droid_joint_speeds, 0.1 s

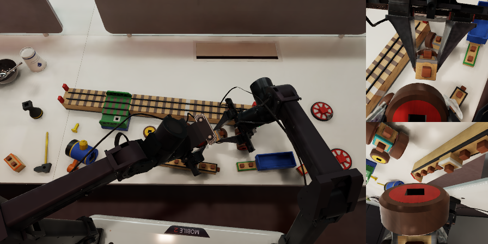R joints 16 109 97 -75 -48 72, 320 -78 173, -19 72 -66, -85 -46 -25, 31. L joints -52 80 74 -32 -5 15, 275 -13 233, 51 -56 -66, -83 -52 -20, 51. Camera 15 5 878, 43 4 -90, 8 -100 0

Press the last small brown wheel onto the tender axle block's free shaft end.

[0.00, 0.00, 0.00, 0.00, 0.00, 0.00, 1.00, -0.04, 0.08, 0.00, 0.14, 0.00, 0.06, 0.88]
